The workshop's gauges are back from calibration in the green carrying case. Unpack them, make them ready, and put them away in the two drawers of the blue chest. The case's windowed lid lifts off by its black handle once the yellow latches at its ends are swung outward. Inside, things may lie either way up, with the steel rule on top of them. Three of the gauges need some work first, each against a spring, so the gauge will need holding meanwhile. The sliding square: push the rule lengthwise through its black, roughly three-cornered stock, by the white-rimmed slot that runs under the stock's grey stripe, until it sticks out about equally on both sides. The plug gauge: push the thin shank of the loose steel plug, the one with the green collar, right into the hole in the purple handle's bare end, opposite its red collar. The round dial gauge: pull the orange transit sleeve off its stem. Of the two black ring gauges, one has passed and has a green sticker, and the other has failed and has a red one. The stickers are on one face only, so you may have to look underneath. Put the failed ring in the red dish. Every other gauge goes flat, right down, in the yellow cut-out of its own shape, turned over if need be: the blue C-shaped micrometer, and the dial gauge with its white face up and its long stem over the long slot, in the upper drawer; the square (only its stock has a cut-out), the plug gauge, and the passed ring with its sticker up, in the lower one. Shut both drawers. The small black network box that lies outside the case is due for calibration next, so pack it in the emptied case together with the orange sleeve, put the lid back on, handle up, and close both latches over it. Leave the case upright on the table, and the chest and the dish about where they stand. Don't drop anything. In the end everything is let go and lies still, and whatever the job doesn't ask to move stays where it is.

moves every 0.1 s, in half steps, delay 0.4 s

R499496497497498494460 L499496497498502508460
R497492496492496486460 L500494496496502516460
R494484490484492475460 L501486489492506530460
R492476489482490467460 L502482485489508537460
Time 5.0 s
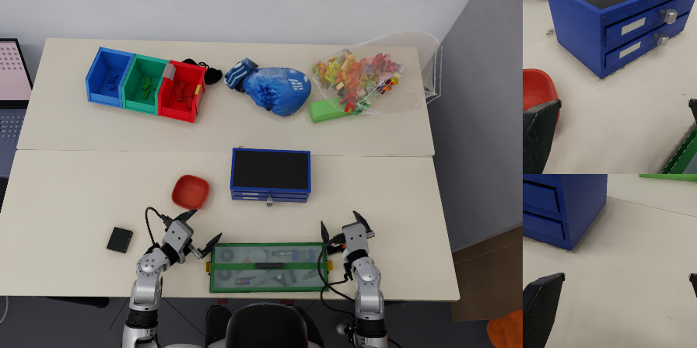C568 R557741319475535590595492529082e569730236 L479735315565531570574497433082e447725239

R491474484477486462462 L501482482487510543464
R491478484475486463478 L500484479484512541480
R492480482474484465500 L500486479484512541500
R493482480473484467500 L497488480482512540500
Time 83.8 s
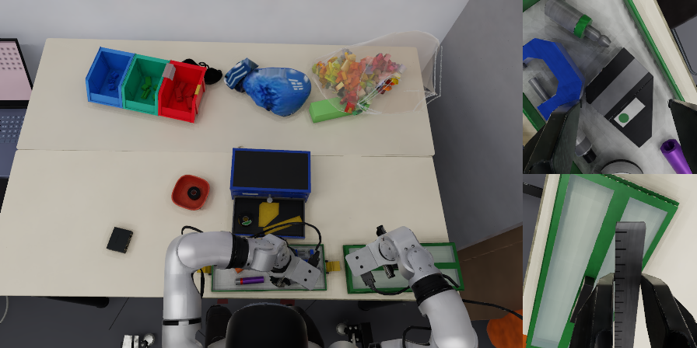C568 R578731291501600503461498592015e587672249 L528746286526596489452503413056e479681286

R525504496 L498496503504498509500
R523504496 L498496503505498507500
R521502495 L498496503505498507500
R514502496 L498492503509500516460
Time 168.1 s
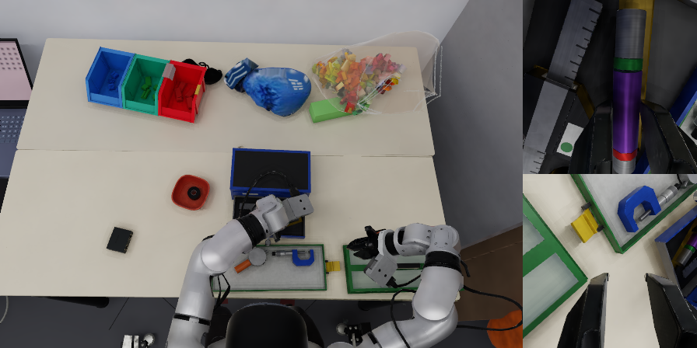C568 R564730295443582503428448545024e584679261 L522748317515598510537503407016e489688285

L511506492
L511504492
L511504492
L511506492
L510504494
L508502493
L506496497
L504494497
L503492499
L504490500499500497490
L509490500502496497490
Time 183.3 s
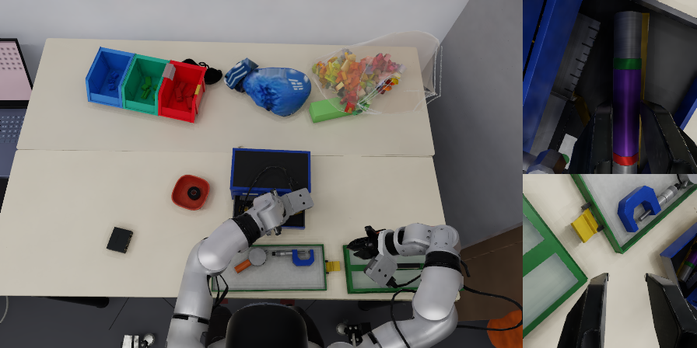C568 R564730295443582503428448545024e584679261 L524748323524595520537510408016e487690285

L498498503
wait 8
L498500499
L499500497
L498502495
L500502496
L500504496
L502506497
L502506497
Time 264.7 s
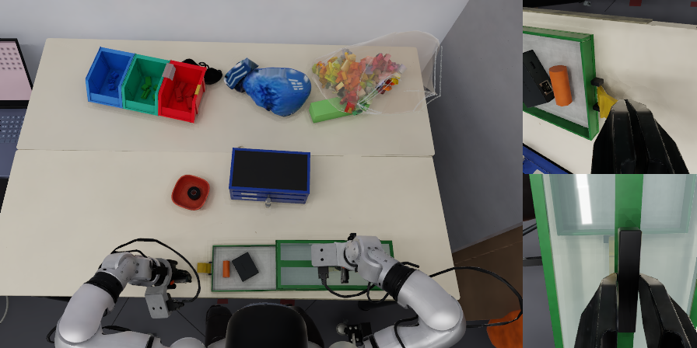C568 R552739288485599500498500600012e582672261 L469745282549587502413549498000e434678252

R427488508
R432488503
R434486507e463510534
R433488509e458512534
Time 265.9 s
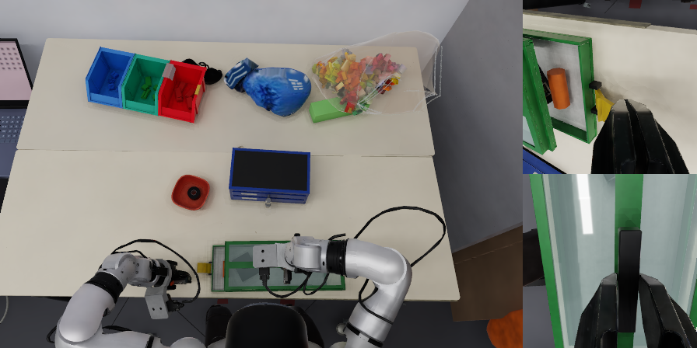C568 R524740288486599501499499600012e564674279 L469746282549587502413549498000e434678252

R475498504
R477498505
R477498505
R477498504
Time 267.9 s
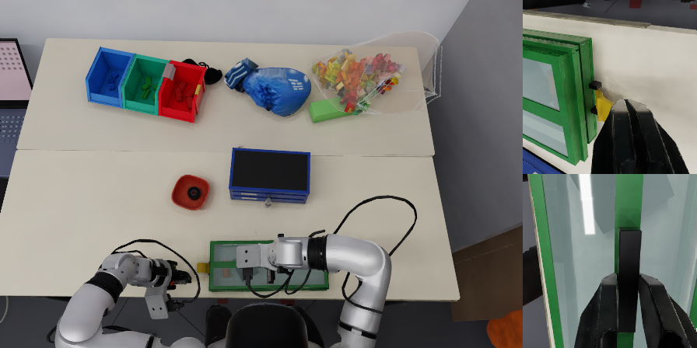C568 R515743289485599502498498600012e556677282 L469746282549587502413549498000e434678252

R501504498
R503504495
R504506493
R505508491
R504508493
R503508495
R503510495
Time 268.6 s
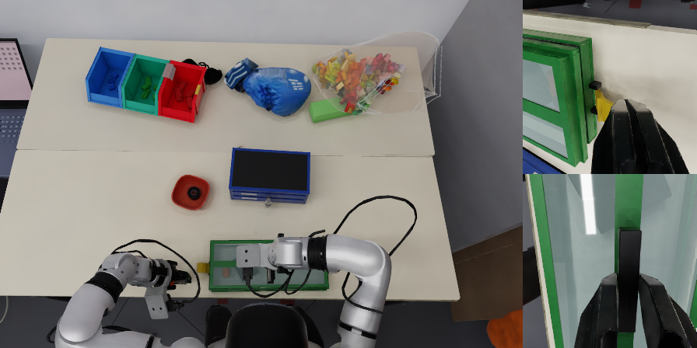C568 R515743289485599503498497600012e556677282 L469746282549587502413549498000e434678252

R503512495
R503514495
R503514495
R504514497
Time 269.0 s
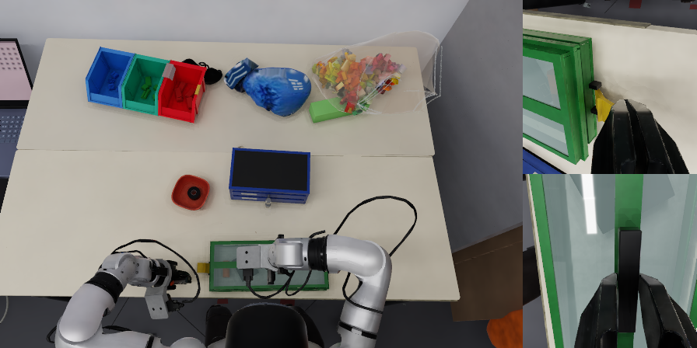C568 R515743289485599503498497600012e557678282 L469746282549587502413549498000e434678252

R504516497
R504514497
R503510499
R503506499
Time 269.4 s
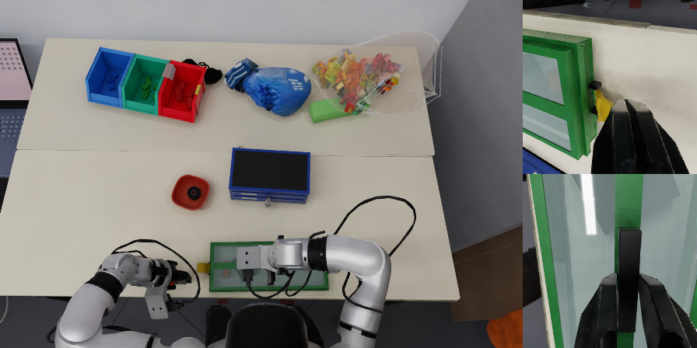C568 R515744288484599502498498600012e557679282 L469746282549587502413549498000e434678252

R503506499
R503506499
R503506499
R503506499
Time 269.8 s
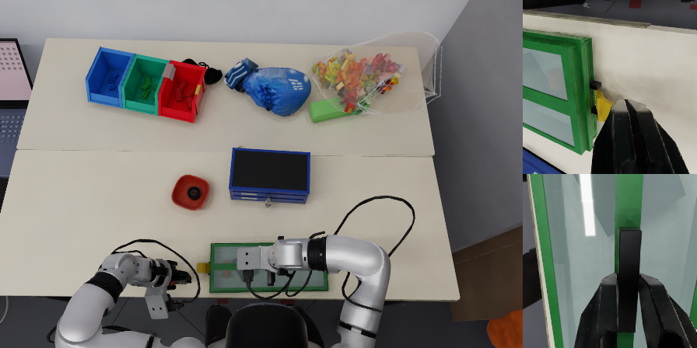C568 R515745288484599501498498600012e557679282 L469746282549587502413549498000e434678252

R503506499
R500500500
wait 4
R500500500500500500516
R500500500500500500516
R501500498500500500513
R502498497
R504476497
R506452497
R531458497497500505500
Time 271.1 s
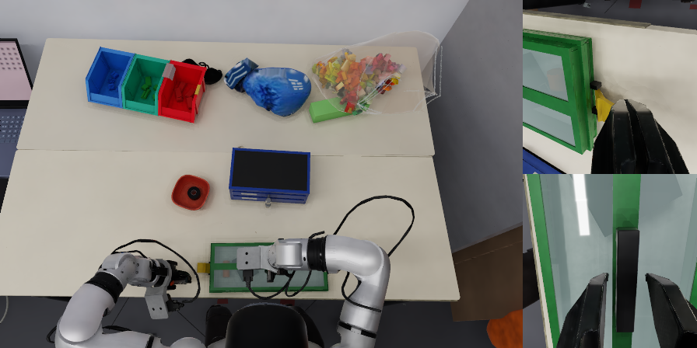C568 R515746288484599502498497600026e557679282 L469746282549587502413549498000e434678252

R556478494496500511500
R575500496497498514500
R579512493498496515500
R557514493499494511500
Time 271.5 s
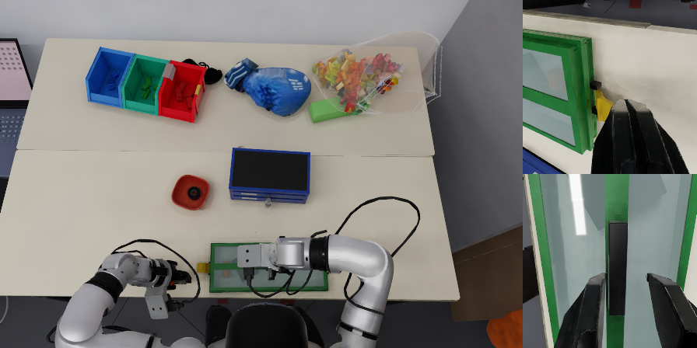C568 R516741289484599504499496600026e559677281 L469746282549587502413549498000e434678252

R558514493499494511500
R565516495499494511500
R562514495499496511500
R558514493499494511473
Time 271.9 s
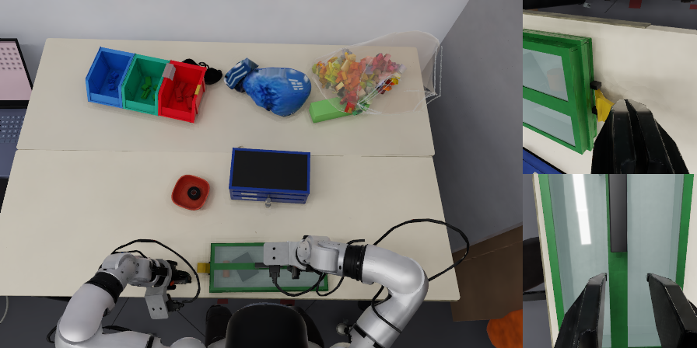C568 R529739289476597503502498600026e572675273 L469746282549587502413549498000e434678252

R566514496498496512473
R564512496499498511486
R564512496499496511500
R568514497498496512500 L499500502
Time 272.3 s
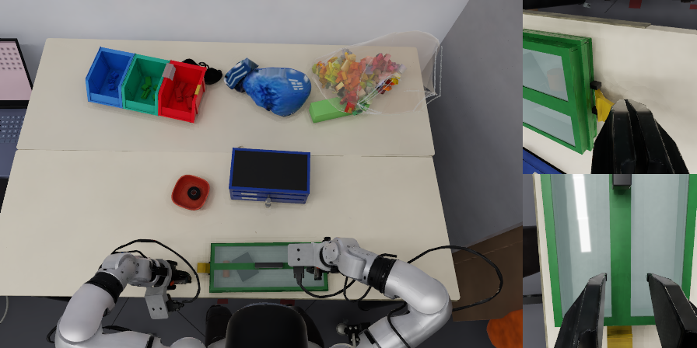C568 R540742289468595502499498600014e582676263 L469746282549587502413549498000e434678252

R564512496499498511500 L500500504
R561514497499498511500 L496502528
R564518496498498512500 L494502552
R555528496497500510500 L493516549
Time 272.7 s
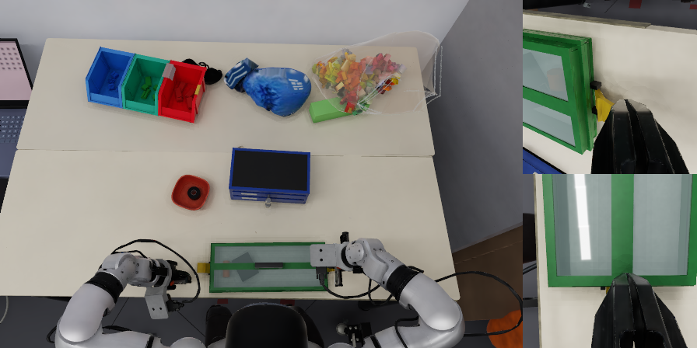C568 R550743289462593501499498600000e586677257 L469746282549587502413549498000e434678253

R538534498499500506500 L493526533
R511536497 L498532515
R502538497e501526507 L503534511
R497528496e502520501 L505524507
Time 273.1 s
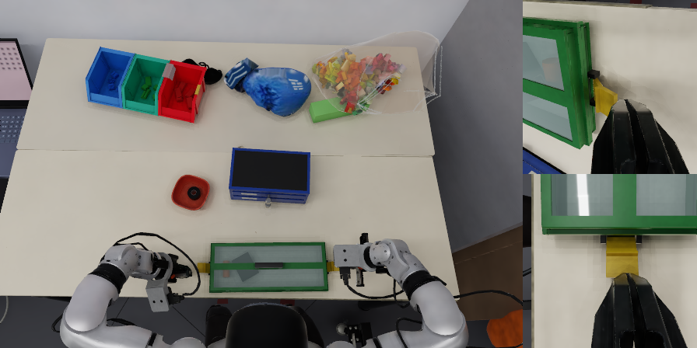C568 R561746289456590501499499600000e587679255 L469747286549587500413549498000e436679257

R495514502 L506514506
R492496507 L509498505
R489492499 L512492502
R487486495 L518482501
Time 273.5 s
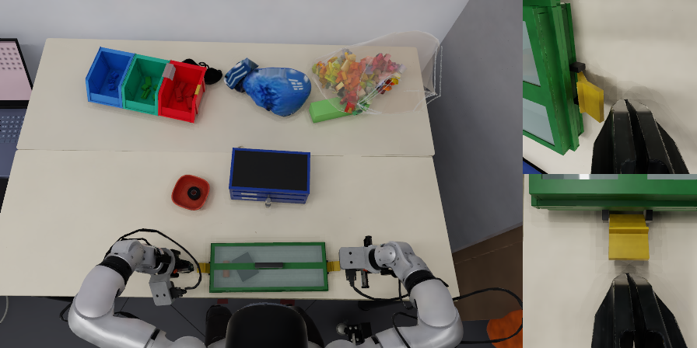C568 R563752288454589499498500600000e587683256 L469752289549587500413549498000e437682261

R489482496 L518478501
R489484496 L518476501
R484484496 L521478500
R480484496 L525480500
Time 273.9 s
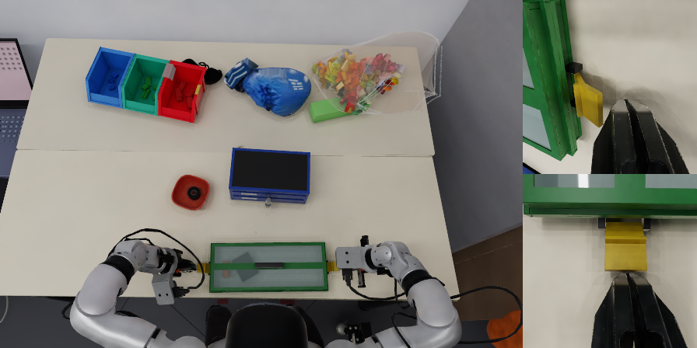C568 R561752289455589500498499600000e587684256 L470753290548588501412548498000e437682262

R478486495 L530480500
R478490495 L530484503
R478492495 L530486503
R481496497 L526490503
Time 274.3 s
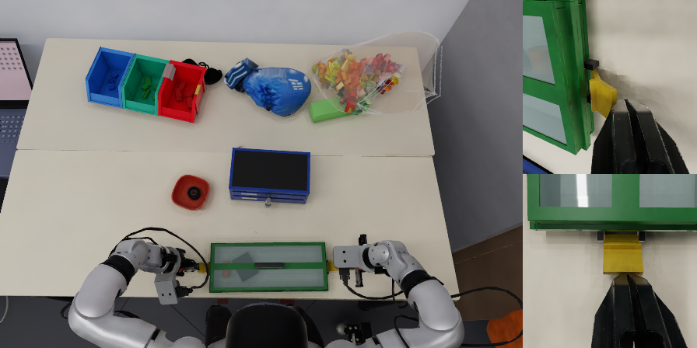C568 R559749289456590500498498600000e587682256 L472750289547588501412547498000e437681261

R488498498 L519490503
R492498498 L511492504
R495498497 L509492505
R506494497 L495490504
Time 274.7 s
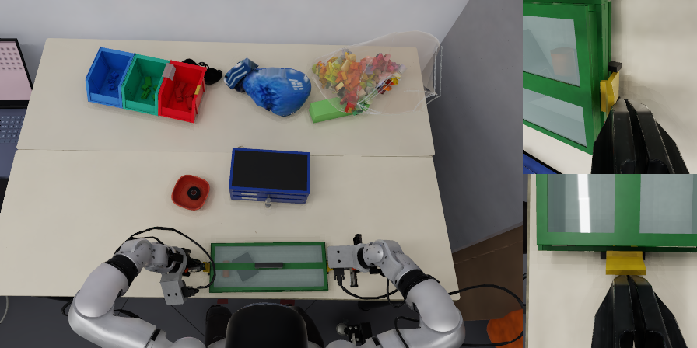C568 R556748289456590500498499600000e587681256 L476749289547588501412547497000e438680262

R520490497 L482486504
R529472498500500504540 L471468502501500498540
R538456498499502502540 L462454502501502503540
R536436497499502502540 L463436500499502502540
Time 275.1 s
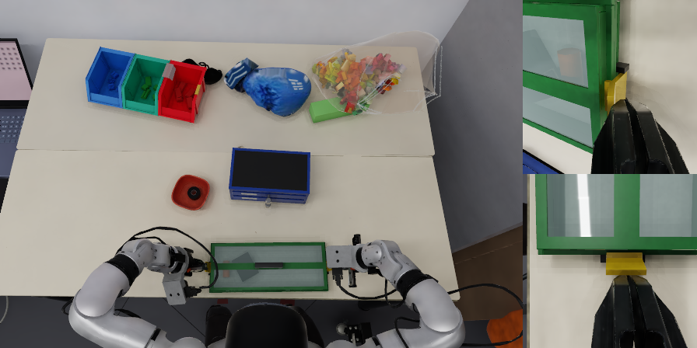C568 R556748289456590500498499600000e587681255 L477748289547588501412547497000e438680261

R530426499499502502530 L466428495500502500530
R518450496499502502517 L480450496498500499517
R506478497498502503507 L492476493498500499507
R500496496 L501496498
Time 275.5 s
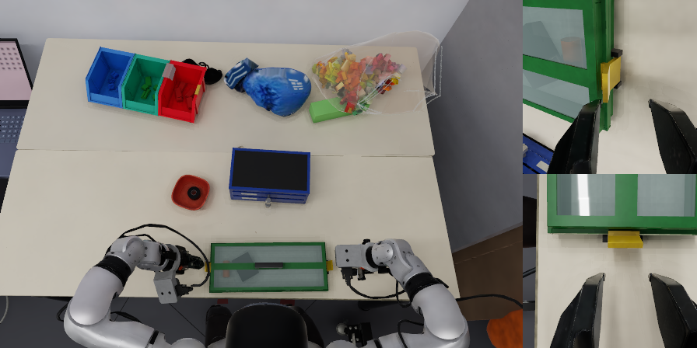C568 R561742289455590500498499600035e588679253 L472742290548588502412548498037e437678259

hold
L502496501
L502496501
hold
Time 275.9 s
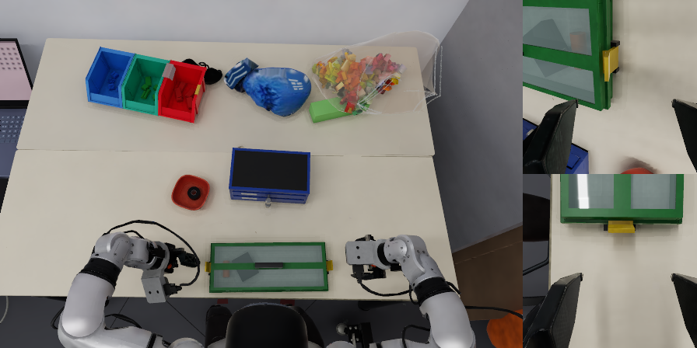C568 R564735289455589500498499600058e588676249 L469735289547588501412547498061e436676256

hold
hold
hold
hold
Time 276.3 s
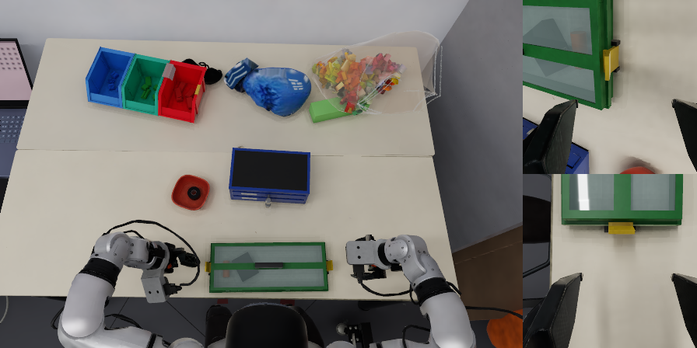C568 R564735289454589500498499600058e589676249 L469735289548588501412548498061e436676256

hold
hold
hold
hold
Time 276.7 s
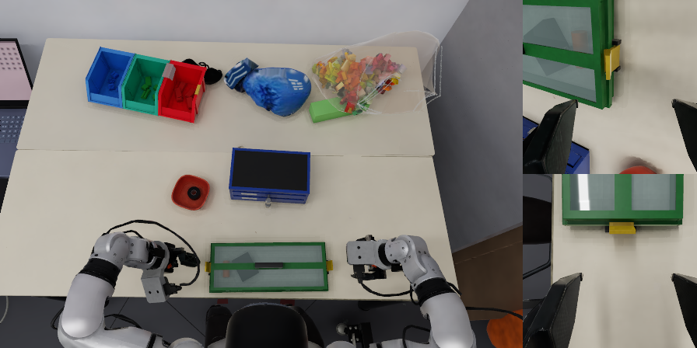C568 R564735288454589500499499600058e589676249 L469735289548588501412548498061e436676256

hold
hold
hold
hold
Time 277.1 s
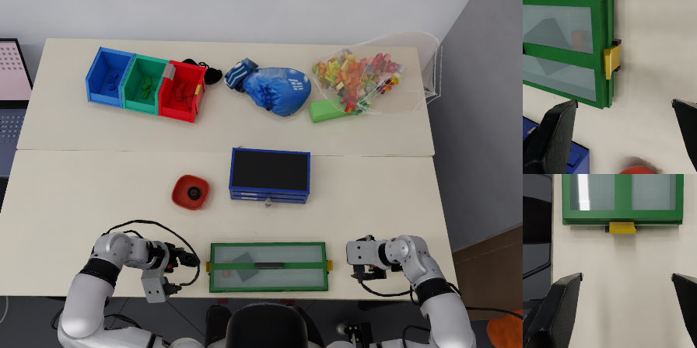C568 R564735288454589500499499600058e589676249 L469735289548588501412548498061e436676256

hold
hold
hold
hold
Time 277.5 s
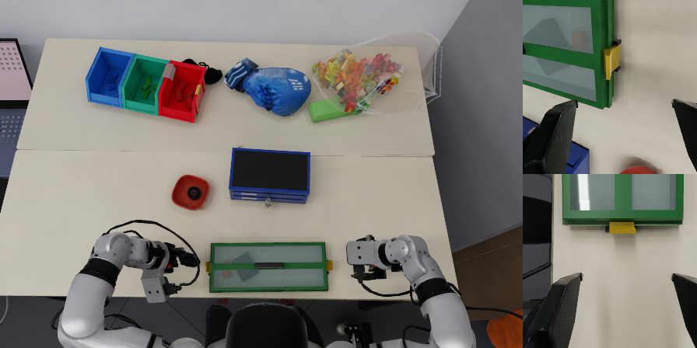C568 R564735288454589500499499600058e589676249 L469735289548588501412548498061e436676256

done
